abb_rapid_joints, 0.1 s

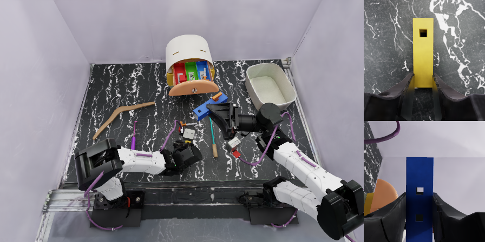R joints 25 57 33 28 -59 -87, 231 -52 312, 9 100 3, -3 -2 100, 32. L joints -70 90 39 -7 -37 -43, 189 37 28, 71 -18 -68, -26 -97 -1, 24. Camera -178 25 951, 50 2 -86, 0 -100 -3
T_ROB_R: MoveAbsJ [25.0,56.6,33.3,28.3,-59.3,-86.7], vmax, fine, tool0;
T_ROB_R: g_MoveTo 31.9;
T_ROB_L: MoveAbsJ [-69.6,90.1,38.7,-6.5,-37.4,-42.8], vmax, fine, tool0;
T_ROB_L: g_MoveTo 24.5;

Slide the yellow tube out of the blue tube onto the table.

T_ROB_R: g_MoveTo 0.0;
T_ROB_L: MoveAbsJ [-69.4,89.9,38.4,-6.1,-37.0,-42.2], vmax, fine, tool0;
T_ROB_L: g_MoveTo 39.5;
